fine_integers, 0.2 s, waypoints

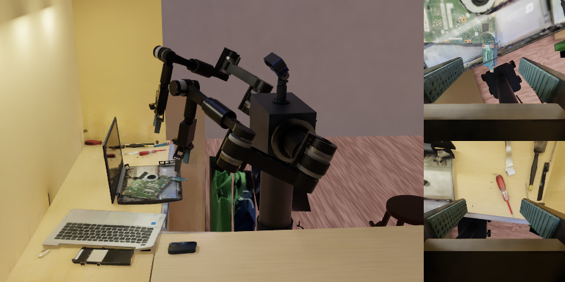R 535 -356 134, 21 0 -98, 3 -100 1, 84. L 444 -51 68, 16 -8 -98, -43 -90 0, 84. Base. Camera 576 1724 832, -14 -93 -34, -99 14 0
53527,-35640,13373,31153,459,3386,8440,44431,-5066,6825,30139,-6869,2625,8440,0,0,0

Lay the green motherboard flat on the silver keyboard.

53513,-35671,13481,31118,506,3416,8440,45124,-5056,6076,30177,-6749,2653,4529,-1,8,6
